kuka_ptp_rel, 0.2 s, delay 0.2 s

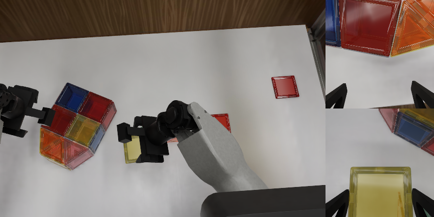R joints -4 -1 35 104 56 -36 89, 384 161 115, -9 57 -82, 100 8 -5, 76. L joints 0 58 -9 -100 -33 -5 80, 491 458 131, 12 -4 -99, -94 33 -13, 82. Camera 146 111 1002, 36 -3 -93, -8 -100 0

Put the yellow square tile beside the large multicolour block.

R: PTP_REL {A1 -1.96, A2 -0.80, A3 4.14, A4 -5.82, A5 -5.84, A6 2.04, A7 -6.02}
R: GRIP(63.9)
L: GRIP(83.1)
